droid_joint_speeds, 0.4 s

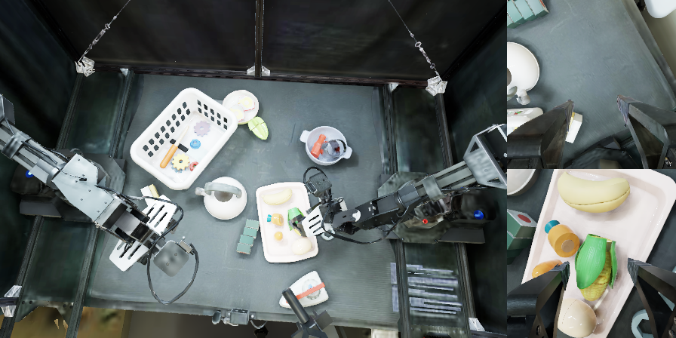R joints 22 -4 55 -63 24 137, -53 -146 42, 18 52 -83, 55 -76 -35, 60. L joints -30 -10 15 0 74 2, -164 175 219, -9 -17 -98, -84 54 -1, 44. Camera -249 -24 942, 34 2 -94, 6 -100 0

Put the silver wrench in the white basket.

[0.14, -0.20, -0.08, 0.53, 0.32, -0.40, 0.00, 0.00, 0.00, 0.00, 0.00, 0.00, 0.00, 0.27]
